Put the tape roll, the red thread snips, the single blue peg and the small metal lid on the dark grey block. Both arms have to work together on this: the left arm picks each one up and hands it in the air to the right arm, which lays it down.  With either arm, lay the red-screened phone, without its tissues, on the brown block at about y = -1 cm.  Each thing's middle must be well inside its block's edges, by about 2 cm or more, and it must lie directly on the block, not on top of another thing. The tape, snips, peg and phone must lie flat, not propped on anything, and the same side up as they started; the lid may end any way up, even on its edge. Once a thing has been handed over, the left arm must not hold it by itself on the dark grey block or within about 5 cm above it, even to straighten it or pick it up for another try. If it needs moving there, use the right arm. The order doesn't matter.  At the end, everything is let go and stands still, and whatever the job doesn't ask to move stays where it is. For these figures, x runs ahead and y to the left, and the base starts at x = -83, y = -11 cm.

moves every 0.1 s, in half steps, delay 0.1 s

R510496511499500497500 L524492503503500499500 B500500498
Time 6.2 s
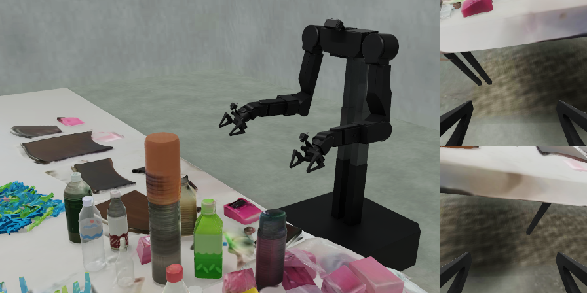C520 R507686821421550463450484585099e606666887 L581690705434553448446515583099e684667764

R519492526 L551486508504500498500
R526482535500500496500 L575476504504498498500
R527484545 L584474500502496497500
R515478544501502498500 L568468497500498500500
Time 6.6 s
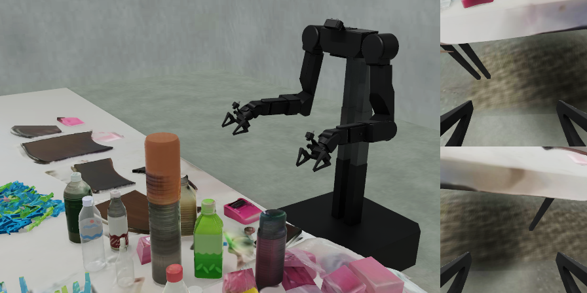C520 R511685823424553462449487585099e609667889 L590689708435558450447512584099e691666765

R518478544 L564468502503500499500
R521476546501502498500 L573468500
R526478549502500497500 L577468501501498498500
R525474551502500497500 L578472506503498495500
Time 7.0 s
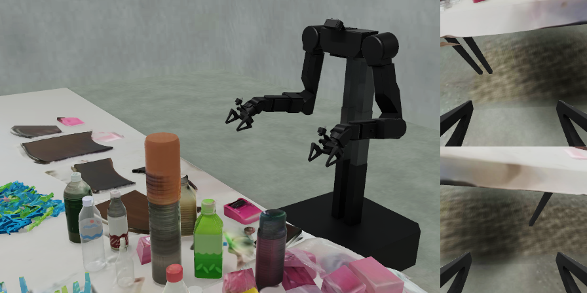C520 R516683829426556462449489585099e613666895 L602684709436560453447510584099e702664767

R524472552502502497500 L575466504502498497500
R525472551501502498500 L573466503
R527476547502500497500 L576468502501498498500
R528476550502500497500 L577472505503498495500
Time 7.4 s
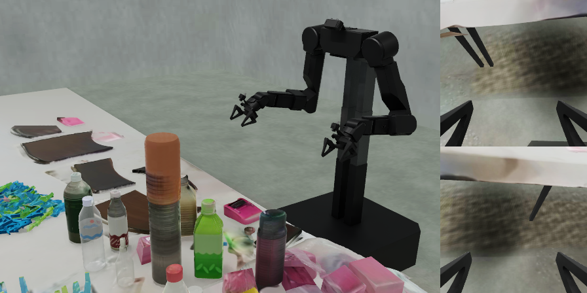C520 R523680837429559462448492585099e619665901 L616680711438564455447508585099e715660769

R525474551501502498500 L575468504500500496500
R526474549502502497500 L572468505502500497500
R528474546502500497500 L577470505502498497500
R527472547501500498500 L574468506502498497500
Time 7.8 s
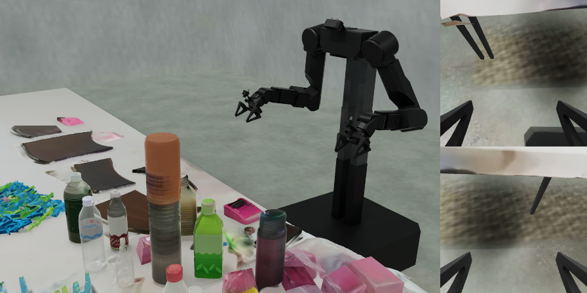C520 R529677844432562462448495585099e624663907 L630676713439568458447506585099e727654772

R528474550502500497500 L576470507501500494500
R528474550502500497500 L574468506500500496500
R524472548504500498500 L573470503502500497500
R527474547504500498500 L574472506503500495500
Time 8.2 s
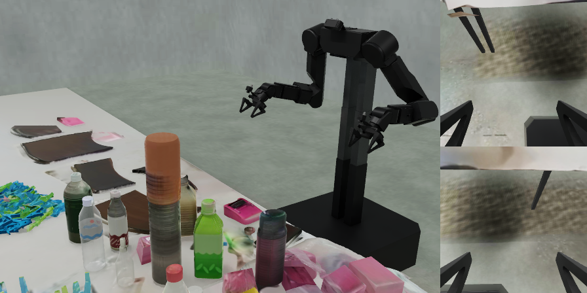C520 R535673852435565462448498585099e629659914 L644671715441570461448503585099e739645775

R528474543502500497500 L575472504501498494500
R527476545 L573472507501498494500
R522476540503500499500 L569474507501500494500
R520480536 L559474503502500497500
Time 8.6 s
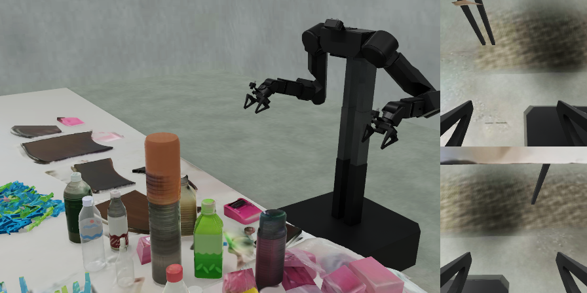C520 R541670859437568462448500586099e635656920 L658667717443574464447501585099e749635780

R514482530503500499500 L551476501
R512484526 L541482502499500497500
R505488519 L525488501
R504490517504498500500 L519488500
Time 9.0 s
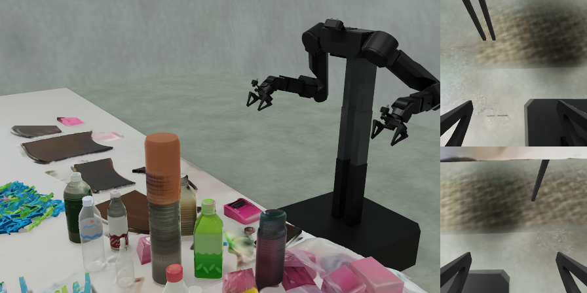C520 R545668863438569462448501586099e638653923 L667664718445576465447501585099e756626783

R505488515 L516486501500500500500
R506486518 L523488500
R506490518503500499500 L519490500499500497500
R505492515 L516490501
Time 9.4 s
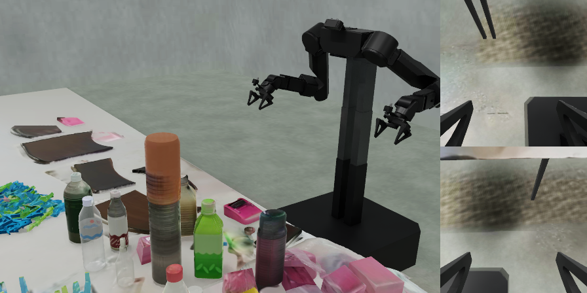C520 R546668865439570462448501585099e639651925 L671663719445576466447500585099e758623785

R502488515 L515490502
R505488515 L516488501501500498500
R503490514 L513490501
R499492509 L506492499
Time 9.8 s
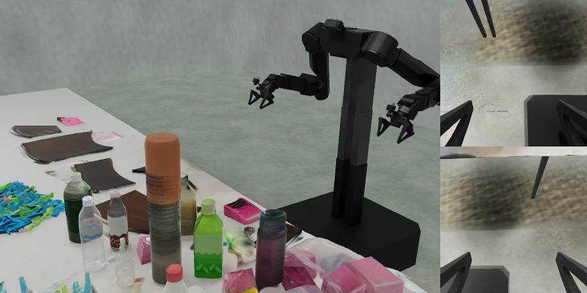C520 R547667866440570462448501586099e640650926 L673662719445577466447499585099e759621786

R498492508 L501494498
R498492508 L500494500
R499492506 L500494500
R499494506 L501494498
R499494506 L501494498
R498494508 L501496498
R499494506 L501496498
R498494508 L501496498
R498494508 L501496498
R499494506 L501496498
R499494506 L502496501
R498494508
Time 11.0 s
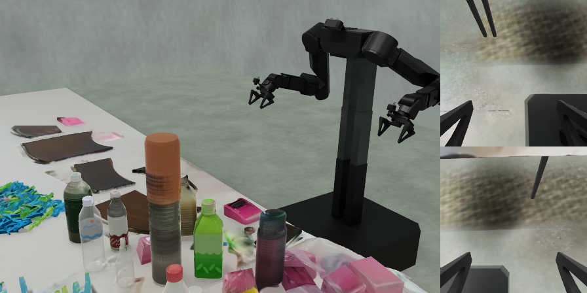C520 R547667866440570462448501586099e641650926 L674662719446577466447500585099e759620786

R498494508
R499494506
R499494506
R499494506
R498494508 B504502500
R499494506 B509503500
R499496506 B514505500
R498496503 B518506500
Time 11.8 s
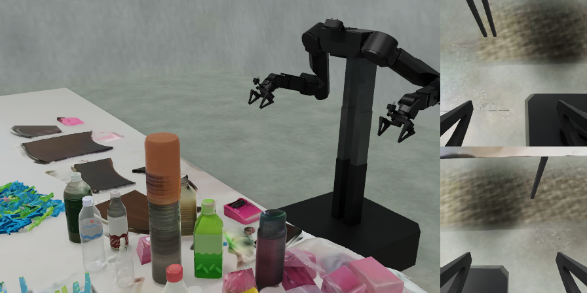C520 R547667866440570463448501586099e640650926 L673661719446577466447500585099e759619785

R498496503 B519507500
R498496503 B519507500
R498496503 B519507500
R498496503 B519507500
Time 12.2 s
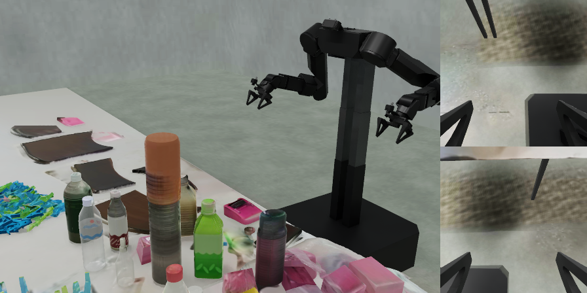C520 R544667863440570463448501586099e637650923 L670661715446577466447500585099e756619782

R498496503 B519507500
R498496503 B520507500
B520508500
B520508500
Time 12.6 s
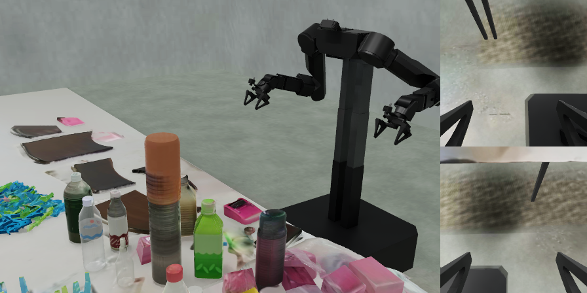C520 R540666860439570463448500585099e634650919 L667661712446577466447500585099e753619778

B520508500
B519507500
B519507500
B519507500
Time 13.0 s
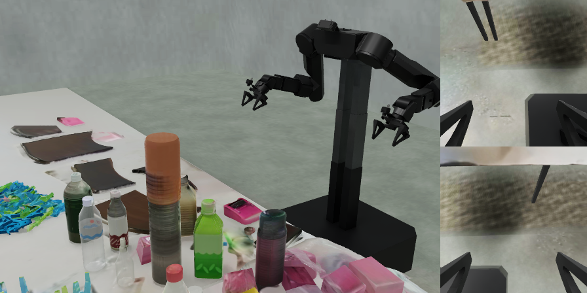C520 R537666856439570463448500585099e630650915 L664661708446577466447500585099e750619774

B519507500
B519507500
B519508500
B519508500
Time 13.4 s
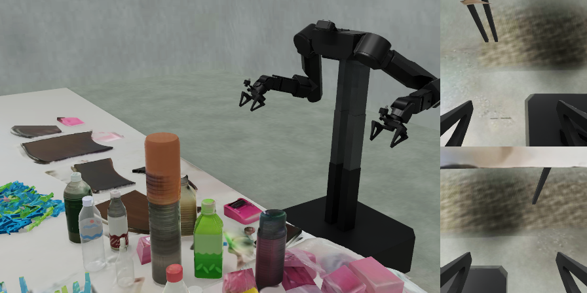C520 R534666852439570463448500585099e627650912 L661661704446577466447500585099e747619770

B520508500
B520507500
B520507500
B520507500
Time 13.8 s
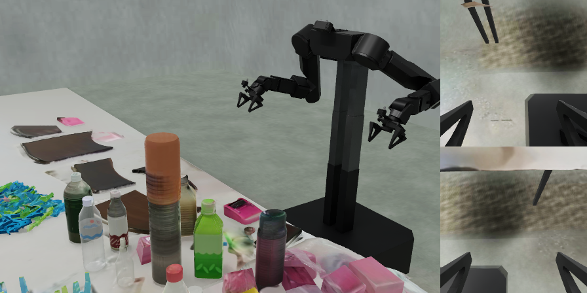C520 R531666848439570463448500585099e624650908 L658661700446577466447500585099e743619767

B519507500
B519507500
B519507500
B519508500
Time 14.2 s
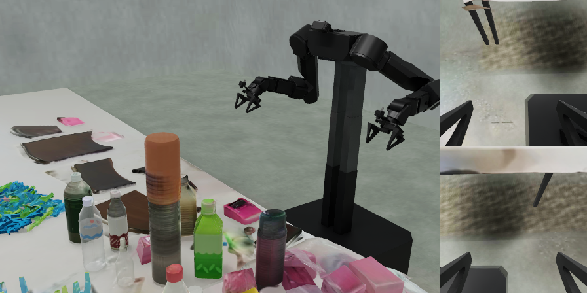C520 R527666844439570463448500585099e621650904 L654661696446577466447500585099e740619763

B519508500
B520508500
B520507500
B520507500
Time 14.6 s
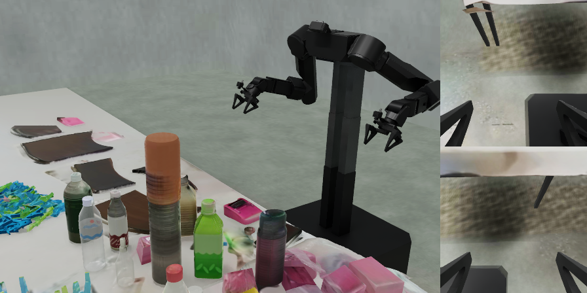C520 R524666840439570463448500585099e618650900 L651661693446577466447500585099e737619759

B520507500
B519507500
B519507500
B519508500
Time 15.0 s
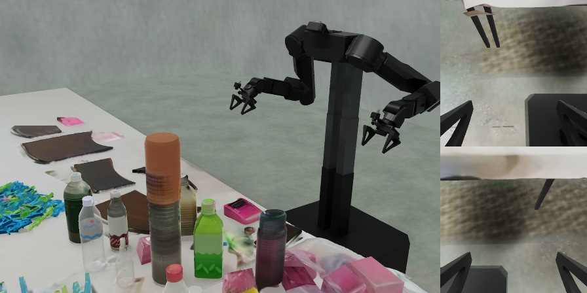C520 R521666837439570463448500585099e614650896 L648661689446577466447500585099e734619755

B519508500
B519508500
B519507500
B520507500
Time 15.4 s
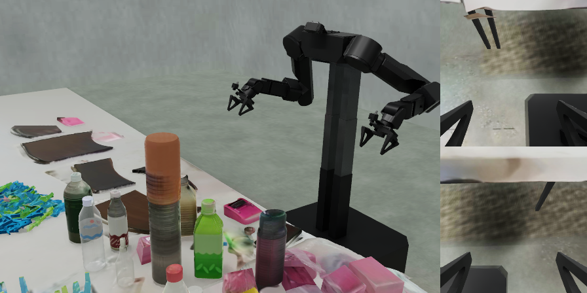C520 R518666833439570463448500585099e611650893 L645661685446577466447500585099e731619751

B520507500
B520507500
B520508500
B519508500
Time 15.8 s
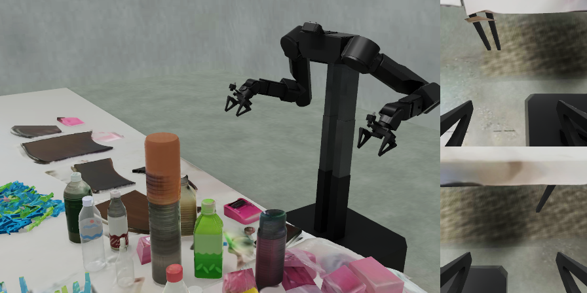C520 R515666829439570463448500585099e608650889 L642661681446577466447500585099e727619748

B519508500
B519507500
B519507500
B519507500
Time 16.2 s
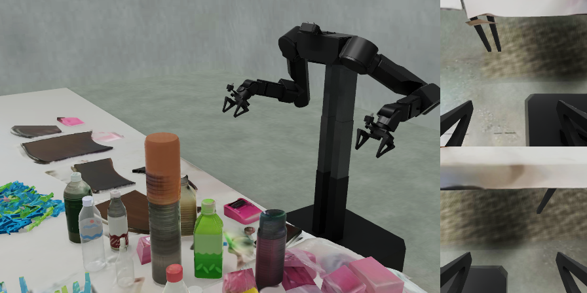C520 R512666825439570463448500585099e605650885 L639661677446577466447500585099e724619744

B519507500
B519507500
B520507500
B520507500
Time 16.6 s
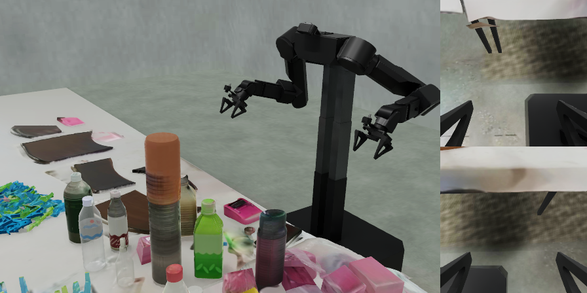C520 R508666821439570463448500585099e602650881 L636661674446577466447500585099e721619740

B520508500
B520508500
B519508500
B519507500
